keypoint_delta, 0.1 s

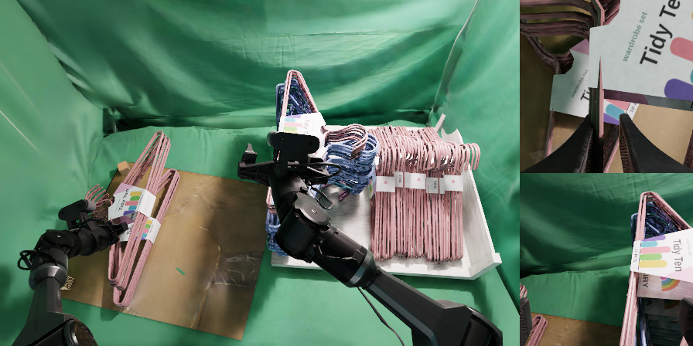R -9 528 385, -17 41 90, 96 29 5, 100. L -432 778 344, 8 81 58, 93 -27 25, 16. Camera 910, -7 84 54, 100 8 0

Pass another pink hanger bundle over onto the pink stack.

R500534505533540506542500482 L495507489458504502486490511
